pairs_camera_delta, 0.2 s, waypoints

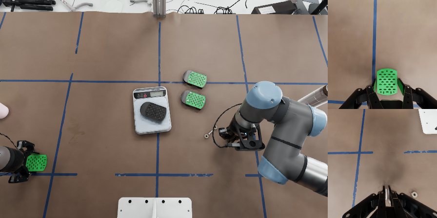R 264 123 768, 0 52 85, -100 0 0, 13. L -498 208 745, -1 34 94, -3 -94 33, 67. Camera 786, 1 -33 -94

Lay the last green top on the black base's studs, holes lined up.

R: position x=-1 y=+6 z=+7 rotation rx=+0.0 ry=-0.1 rz=+0.0 grip=+1 | L: position x=+2 y=+0 z=+1 rotation rx=+0.0 ry=+0.2 rz=+0.1 grip=-1
